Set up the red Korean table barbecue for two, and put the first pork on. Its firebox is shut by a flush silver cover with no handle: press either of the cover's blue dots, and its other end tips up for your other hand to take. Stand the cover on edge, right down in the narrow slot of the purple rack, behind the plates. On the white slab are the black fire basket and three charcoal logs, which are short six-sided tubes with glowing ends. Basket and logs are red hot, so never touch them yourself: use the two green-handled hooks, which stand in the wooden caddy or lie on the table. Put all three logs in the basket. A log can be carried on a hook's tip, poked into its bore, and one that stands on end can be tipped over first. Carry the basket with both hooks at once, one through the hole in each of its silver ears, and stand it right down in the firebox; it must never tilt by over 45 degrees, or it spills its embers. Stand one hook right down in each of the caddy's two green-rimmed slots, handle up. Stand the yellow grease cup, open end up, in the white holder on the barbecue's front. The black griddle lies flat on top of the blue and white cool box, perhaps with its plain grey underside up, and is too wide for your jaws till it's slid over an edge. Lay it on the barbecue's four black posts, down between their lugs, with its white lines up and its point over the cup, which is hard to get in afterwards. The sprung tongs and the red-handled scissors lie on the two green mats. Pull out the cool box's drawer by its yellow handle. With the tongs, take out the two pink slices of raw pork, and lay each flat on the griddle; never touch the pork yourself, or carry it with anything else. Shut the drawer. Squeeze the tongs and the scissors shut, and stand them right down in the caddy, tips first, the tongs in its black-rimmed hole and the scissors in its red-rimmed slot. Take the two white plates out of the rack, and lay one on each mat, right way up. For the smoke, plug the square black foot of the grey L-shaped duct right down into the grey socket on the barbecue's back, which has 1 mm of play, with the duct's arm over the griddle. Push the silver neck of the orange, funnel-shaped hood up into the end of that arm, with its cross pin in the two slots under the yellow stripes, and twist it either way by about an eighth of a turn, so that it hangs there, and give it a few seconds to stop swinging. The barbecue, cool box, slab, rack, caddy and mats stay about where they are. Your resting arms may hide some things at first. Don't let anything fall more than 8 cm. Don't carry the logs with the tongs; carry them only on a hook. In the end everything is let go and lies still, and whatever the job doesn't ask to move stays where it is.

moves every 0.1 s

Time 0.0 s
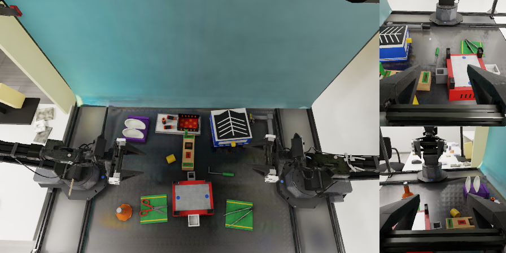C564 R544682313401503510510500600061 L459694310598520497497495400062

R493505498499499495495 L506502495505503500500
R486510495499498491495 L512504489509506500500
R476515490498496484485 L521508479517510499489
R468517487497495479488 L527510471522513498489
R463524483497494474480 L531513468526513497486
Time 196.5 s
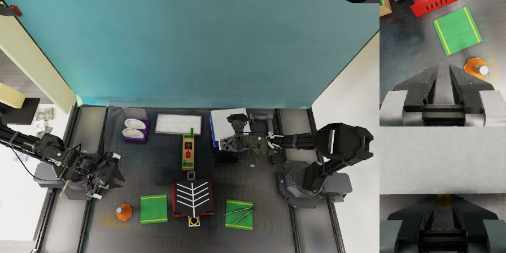C564 R549747349496594534599501510016 L439708295554582483469500405014

L504496500
L503497500
L503499501
hold
hold
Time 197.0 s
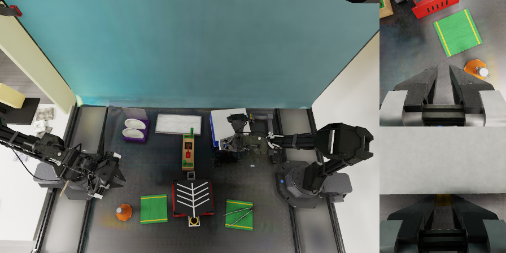C564 R549747349496594534599501510016 L440708295555582483470500405014

R499498487
R499495476500499502490
R501496465
R502496461
R503497462
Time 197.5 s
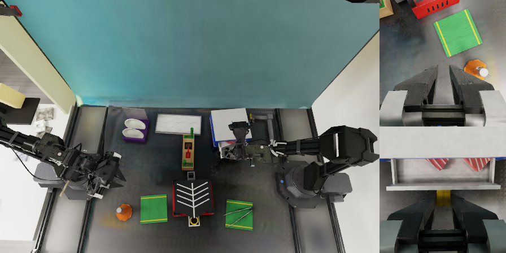C564 R550747340496594534600501510016 L440708295555582483470500404014

R502497464499499501490
R501496474
R501497478
R501497479
R501497478
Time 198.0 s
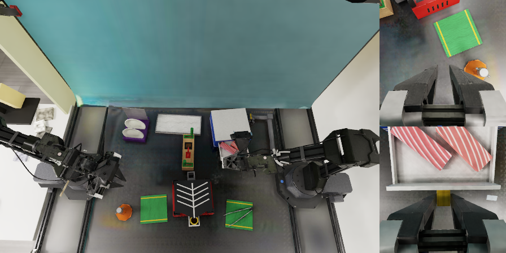C564 R551747328496594533599501510016 L440708295555582483471500404014

R501498481
R501499484
R501499487
R502500488
R502501488500500500490
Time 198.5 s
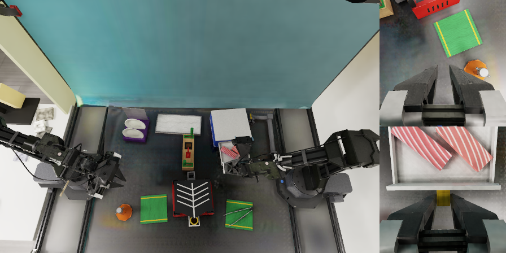C564 R552747323495594534599502510016 L440708295555582483471500404014

R502502488
R504502490500500498490
R502502492
R502502494
R502502496
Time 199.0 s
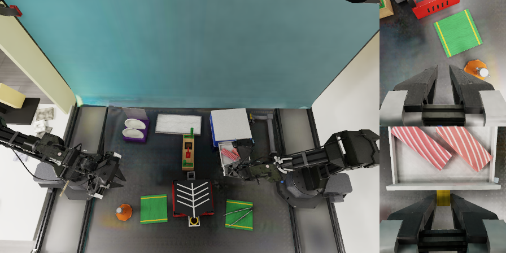C564 R552747321495594534599501510016 L440708295555582483470500404014

R501501496
R502502496
R501502497
R501501498
R502502499
R501501499
R501502499
R501502499
hold
R501501498499500499519
R502502499499500499519
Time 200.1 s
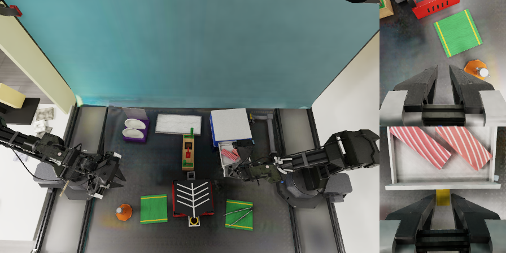C564 R552747320496594533600501509025 L440708295555582483470500404014

R500489496500500500515
R500476495
R499468490
R497466487
R498473475497501503506
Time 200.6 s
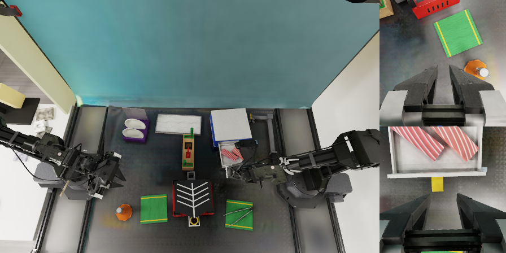C564 R554739317498594533600499508034 L440708295555582483470500404014

R500477465495503504506
R501482453490511508509
R502486447485516511506
R501492450481520513507
R501497456479522513500
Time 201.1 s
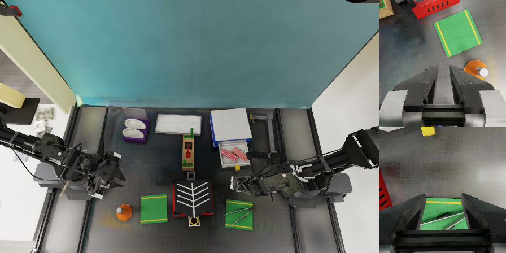C564 R556735297492598517598510486046 L440708295555582483470500404014

R502504464478523513505
R503507469478523513500
R502510473478523513500
R502512476478523512500
R500513478478523513500
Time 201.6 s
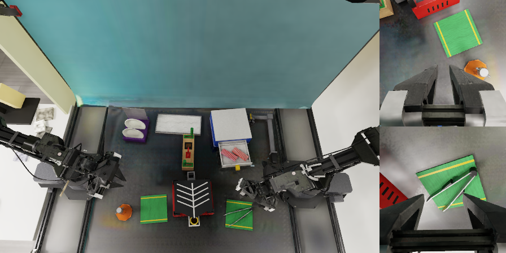C564 R557740285475596491583516446049 L440708295555582483470500404014

R501514480479523512500
R500515482479523513500
R500516484478523512500
R499516486479523513500
R500517489480524512500
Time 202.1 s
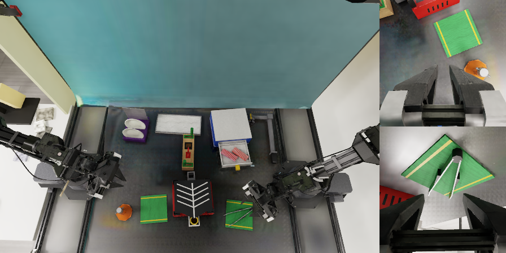C564 R557747277451584476554508416049 L440708295555582483470500404014

R500515492484519509500
R501512494487513507500
R500507497493505505500
R501503498498500503500
R501502500
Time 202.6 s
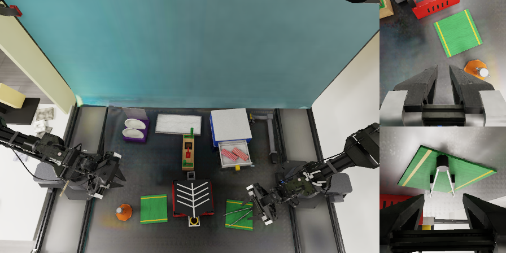C564 R556750275440576474540500408049 L440708295555582483470500404014

R502502501
R501501501
R501501501
hold
hold
hold
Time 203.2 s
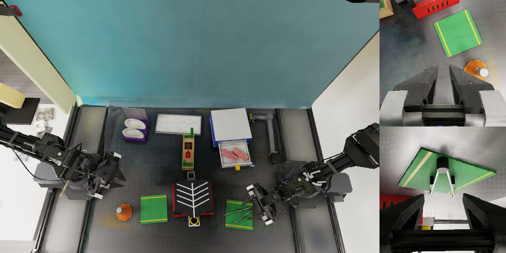C564 R557750276440576474540500408050 L440708295555582483470500404014

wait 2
R496506499500501499500
R490510497
R487512495
R483509493500501501500
R484508493
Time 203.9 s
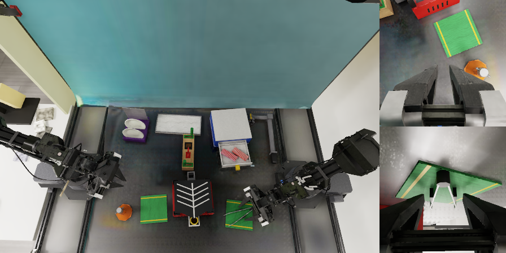C564 R555755275442578475539499408049 L440708295555582483470500404014

R485506493
R489502495
R500500500500500500500
hold
R501500501
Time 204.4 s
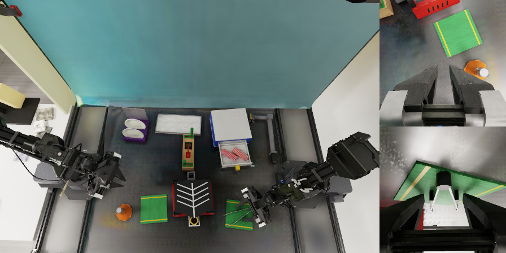C564 R553757274442577475538499408050 L440708295555582483470500404014

hold
R499497500
R498495499
R496493498
R493491496
R491489495
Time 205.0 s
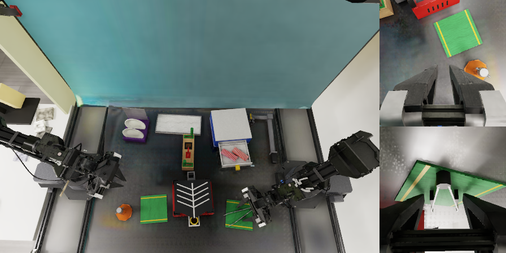C564 R553757275444579476537499407050 L440708295555582483470500404014

R490488495
R493493496500498501500
R495498498
R496501498501499500500
R496502499
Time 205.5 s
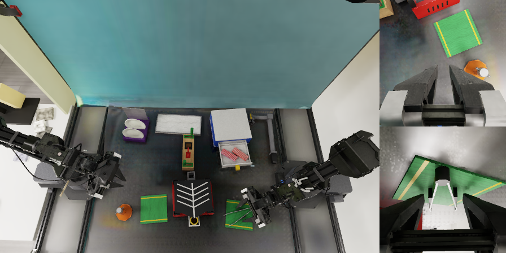C564 R553756274445580476539499408050 L440708295555582483470500404014

R496501499
R495499498
R496498499
R497498498
R497498498
R497498499
R497498499
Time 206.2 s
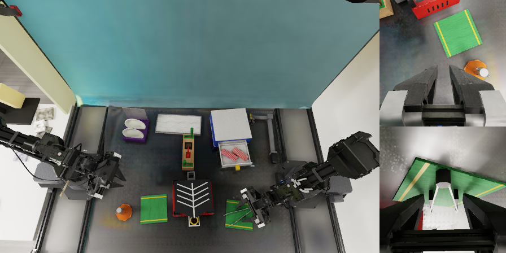C564 R552757274444580476538499408050 L440708295555582483470500404014

R497498499
R498499499
R498499499
hold
hold
hold
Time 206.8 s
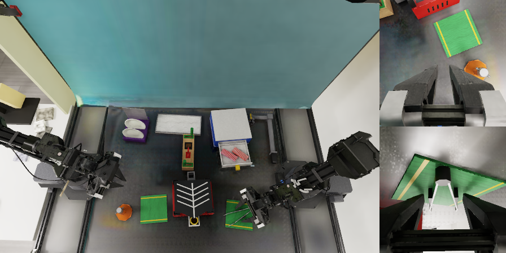C564 R552757274444579476539499408050 L440708295555582483470500404014

R500499500500500499481
R499499500500500500481
R499489500500500500488
R498478499499500501500
R499476500
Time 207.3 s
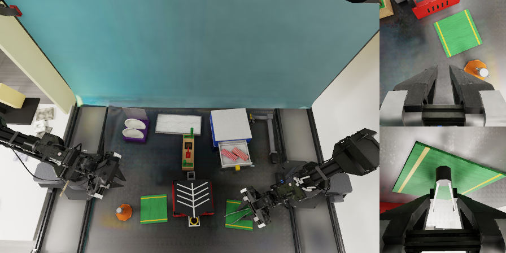C564 R552753274445580476539500408032 L440708295555582483470500404014

R501481501499500500500
R500488500
R499494500
R499498500
hold
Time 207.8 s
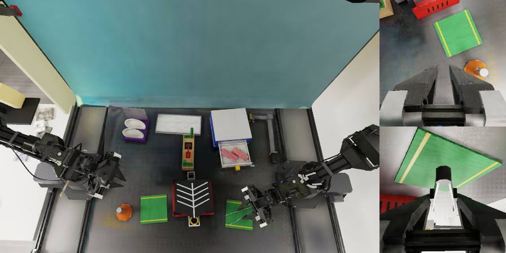C564 R552750274445580475540499408032 L440708295555582483470500404014

R498498499
R499498499
hold
hold
hold
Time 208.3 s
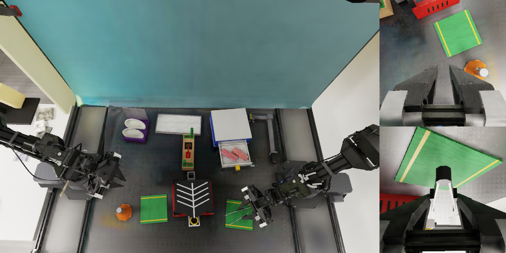C564 R552749274445580475539499408032 L440708295555582483470500404014

hold
R499490504503497500500
R498481509506494500500
R496470517508488499500
R496476514505490499500
R496469518503489498500
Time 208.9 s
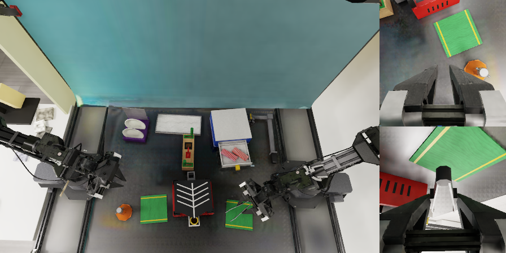C564 R550740278448582475553507415032 L440708295555582483470500404014

R495463523507482498500
R492456532511476499500
R491462536513473498500
R491467536513472498500
R492475536513472497500
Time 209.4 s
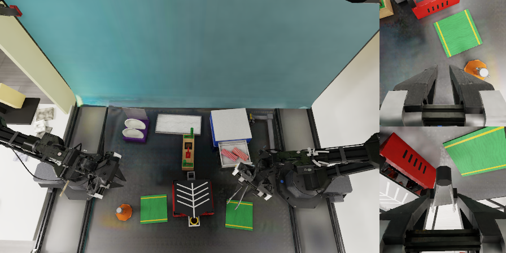C564 R547724292461588471582519446032 L440708295555582483470500404014

R491481536514471497500
R490485536514471498500
R490489536514471498500
R490493537514471498500
R489495538514471498500
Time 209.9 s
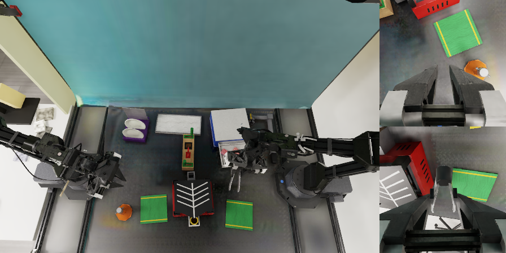C564 R544719308476594476597524495032 L440708295555582483470500404014

R489499538514471498500
R489501538515471498500
R490504538515471498500
R489505538515471498500
R489507538515471499500
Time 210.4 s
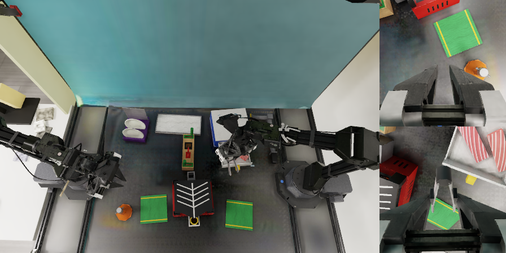C564 R540720324486598489588517545032 L440708295555582483470500404014

R488509539515471499500
R488511538515471499500
R488513538514472499500
R489512533512477500500
R491513527510481500500
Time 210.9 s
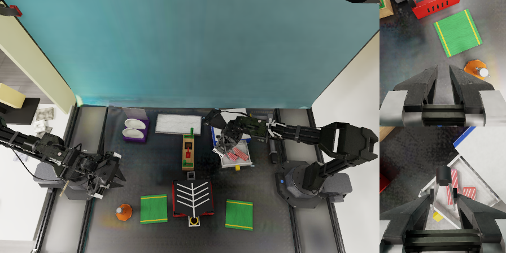C564 R536726339490599503560504580032 L440708295555582483470500404014

R493516518507489501500
R495519509504495501500
R499515504
R502509501
R503504500
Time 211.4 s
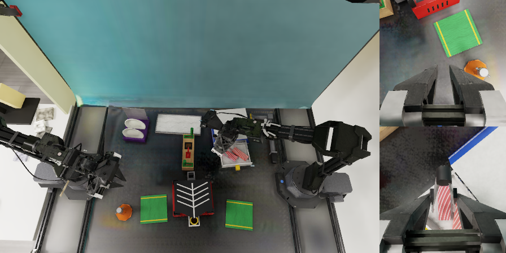C564 R534731342489599507555500584032 L440708295555582483470500404014

R502503499
R503503499
R502503499
R502502500
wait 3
R500504501
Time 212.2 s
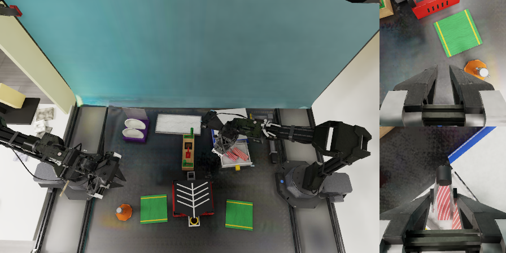C564 R534732342489599507555500584032 L440708295555582483470500404014

R499508501499500499500
R499511501
R499511500
R499511499
R499510500
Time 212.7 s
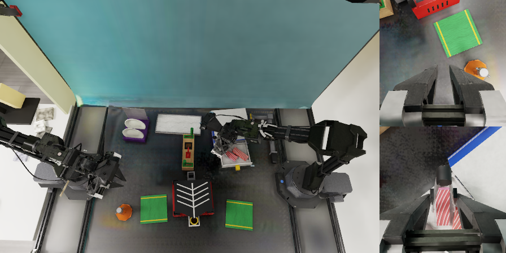C564 R534736343490599506554500584032 L440708295555582483470500404014

R499506500
R500503499
hold
hold
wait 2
R499500499500500500468
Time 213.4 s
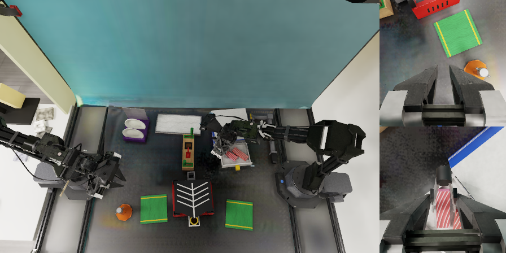C564 R534737343490599506554500584030 L440708295555582483470500404014

R500500499500500500468
R500500500500500500473
R499500500500500500473
R500500500500500500473
R499492499
R500484500
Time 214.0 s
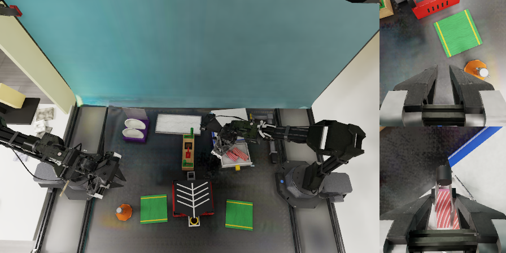C564 R535737342492599506554500584028 L440708295555582483470500404014

R499477500
R496471502501500503490
R495475502501500504490
R495482502501500504490
R495488502501500503490
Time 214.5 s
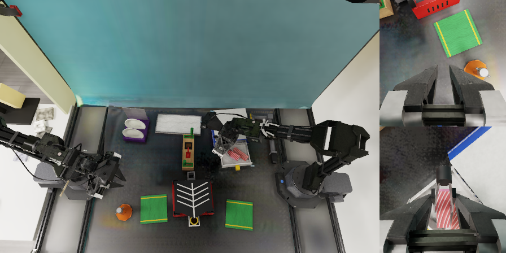C564 R535733342492600505555500584028 L440708295555582483470500404014

R495489502501500503490
R495489502501500503490
R495489503502500503490
R496491503
R498495501
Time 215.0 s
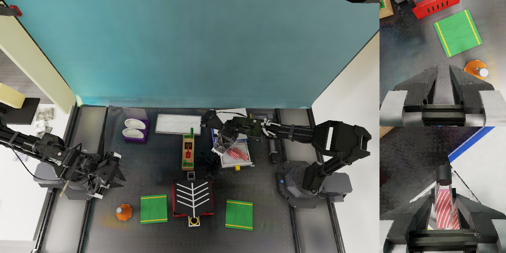C564 R534730342490599506555501584028 L440708295555582483470500404014

R499497501
hold
hold
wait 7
R499492496500495499490
R498482493500490499490
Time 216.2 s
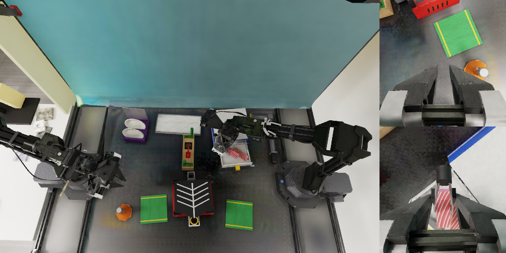C564 R534728343490599506552500585028 L440708295555582483470500404014

R493475486501482498490
R489473478502476498490
R485477471502472497490
R483480468502471497490
R484484467502471496490
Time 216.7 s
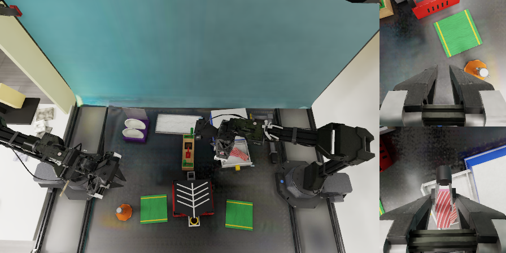C564 R530719334491599505521497598028 L440708295555582483470500404014

R482488466502472496490
R482493465502472496490
R482497465502472495490
R482498465502472495490
R482498464502471495490
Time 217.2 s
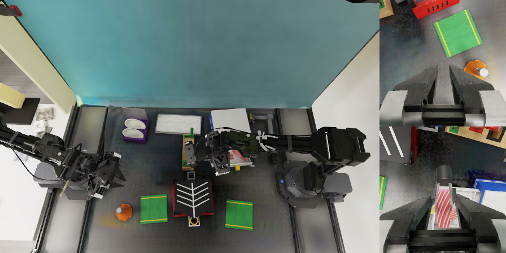C564 R521712319493600505472493596028 L440708295555582483470500404014

R481499464502471495490
R481500464502472495490
R481502464503472495490
R482503463502471495490
R482503463502471495490
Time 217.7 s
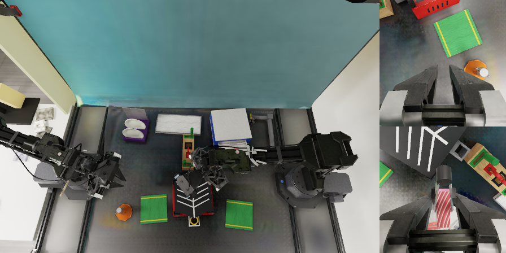C564 R513711304496600507433492574028 L440708295555582483470500404014

R482504463502471495490
R482505465503472496490
R483506465503472496490
R483507465502472496490
R483507466502472495490
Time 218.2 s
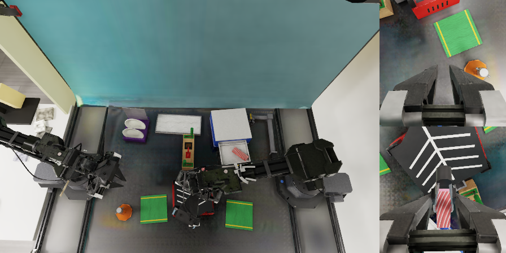C564 R505711290497600509407494537028 L440708295555582483470500404014

R484508467503472495490
R485509467503472496490
R488511471502474496490
R490514476502475496490
R494518485505483497490
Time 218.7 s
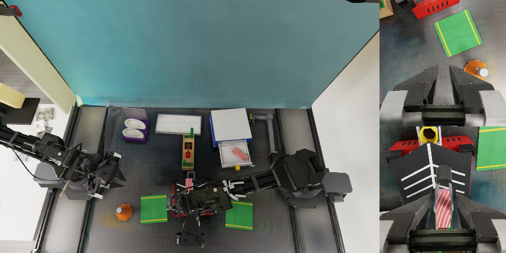C564 R498715279498599512400498498028 L440708295555582483470500404014

R498524491508490498490
R500527493511495499507
R502530494513498499500
R504529495515499499500
R504527495516499499500
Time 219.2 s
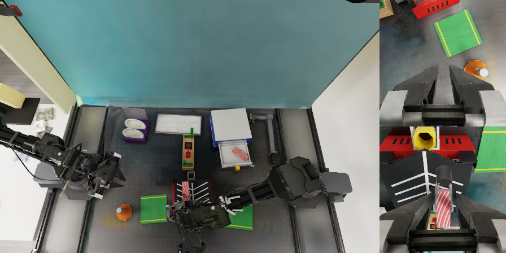C564 R497723277495596528400497492028 L440708295555582483470500404014

R504524496516499499500
R505524497517500499500
R505522499517500499500
R505524499517500499500
R505523499516500499500
